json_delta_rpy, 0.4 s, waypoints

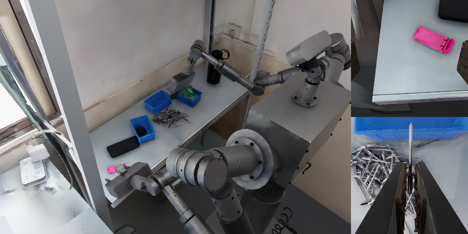R 588 -53 117, 32 17 -93, 13 -98 -14, 6. L 367 449 120, 78 1 -62, 2 -100 0, 78. Camera -216 677 977, 54 -50 -68, -68 -73 0

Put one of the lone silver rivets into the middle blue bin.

{"right": {"position": {"x": 6.9, "y": -2.9, "z": 4.7}, "rotation": {"roll": 0.1, "pitch": -0.4, "yaw": 0.1}, "grip": 0.00}, "left": {"position": {"x": 0.1, "y": 0.0, "z": 0.1}, "rotation": {"roll": 0.0, "pitch": 0.1, "yaw": 0.0}}}
